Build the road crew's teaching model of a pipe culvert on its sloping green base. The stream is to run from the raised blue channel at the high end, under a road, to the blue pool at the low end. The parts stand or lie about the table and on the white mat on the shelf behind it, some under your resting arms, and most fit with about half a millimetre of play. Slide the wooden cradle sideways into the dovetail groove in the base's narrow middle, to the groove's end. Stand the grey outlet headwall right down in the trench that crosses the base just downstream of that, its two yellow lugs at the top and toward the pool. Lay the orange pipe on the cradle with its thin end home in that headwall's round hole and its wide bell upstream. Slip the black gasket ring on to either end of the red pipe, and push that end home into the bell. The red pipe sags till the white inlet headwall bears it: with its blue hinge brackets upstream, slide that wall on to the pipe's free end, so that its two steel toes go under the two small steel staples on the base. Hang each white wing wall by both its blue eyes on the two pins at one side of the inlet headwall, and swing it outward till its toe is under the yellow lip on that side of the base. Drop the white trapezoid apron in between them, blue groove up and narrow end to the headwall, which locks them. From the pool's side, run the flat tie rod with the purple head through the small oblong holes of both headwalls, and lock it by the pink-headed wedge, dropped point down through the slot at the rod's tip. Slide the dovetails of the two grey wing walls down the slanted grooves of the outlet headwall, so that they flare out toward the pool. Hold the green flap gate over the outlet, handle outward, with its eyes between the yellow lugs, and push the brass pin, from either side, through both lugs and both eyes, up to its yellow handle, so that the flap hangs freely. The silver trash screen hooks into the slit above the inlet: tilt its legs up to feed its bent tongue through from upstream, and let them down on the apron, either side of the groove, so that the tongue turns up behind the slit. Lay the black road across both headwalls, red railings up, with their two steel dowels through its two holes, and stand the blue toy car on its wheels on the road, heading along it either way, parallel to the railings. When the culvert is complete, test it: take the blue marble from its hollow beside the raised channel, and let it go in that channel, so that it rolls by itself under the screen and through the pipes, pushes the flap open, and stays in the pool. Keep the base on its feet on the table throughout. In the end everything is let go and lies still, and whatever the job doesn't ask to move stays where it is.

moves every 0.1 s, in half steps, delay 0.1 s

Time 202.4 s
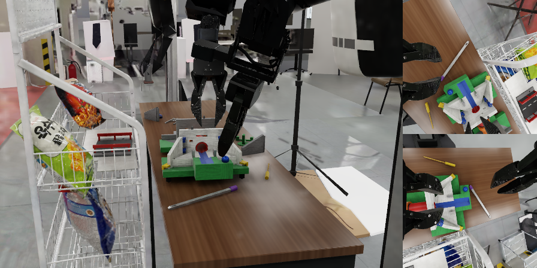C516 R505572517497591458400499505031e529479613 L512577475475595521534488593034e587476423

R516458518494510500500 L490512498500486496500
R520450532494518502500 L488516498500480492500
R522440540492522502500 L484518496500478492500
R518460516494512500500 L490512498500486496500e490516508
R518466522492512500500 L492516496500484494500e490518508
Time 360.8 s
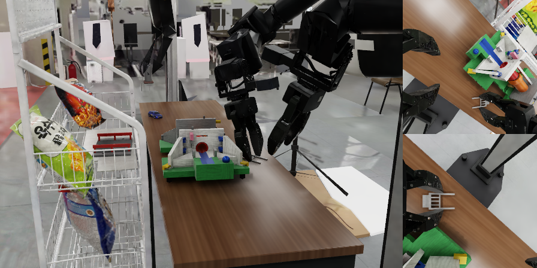C516 R537604538524595481437500422039e550520628 L544582490470593523563501578064e610496417

hold
R500500500500500498518
R500500500500500498518
R498498500500502500516
R500498500500500500507
hold
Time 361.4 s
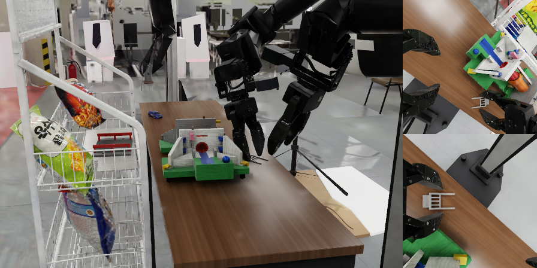C516 R537604538525595481437501422056e550520628 L544582490470593523563501578064e610496417

hold
hold
hold
R496480502500502500500
R494462502500504502500
R476448506496516508495
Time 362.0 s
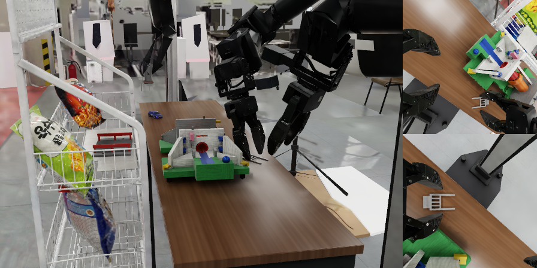C516 R537602539525595481437501423056e550519629 L544582490470593523563501578064e610496417

R462446510494528514495
R454448516494534516489
R458448512494532514491
R456448514494532514488
R456448514494532516491
